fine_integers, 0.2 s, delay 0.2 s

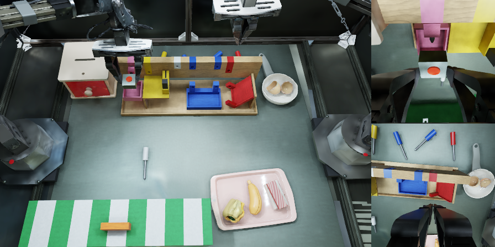R 211 -125 241, 1 1 -100, 8 -100 -1, 0. L 165 175 142, -32 -3 -95, -1 -100 3, 36. Camera -289 26 770, 44 -1 -90, -2 -100 1
21076,-12475,24128,-31328,-1185,-121,0,16529,17533,14152,30710,-202,-4973,3626

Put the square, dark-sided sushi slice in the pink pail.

21069,-12484,24142,-31331,-1186,-117,0,17190,17435,11348,30935,-283,-5340,2898
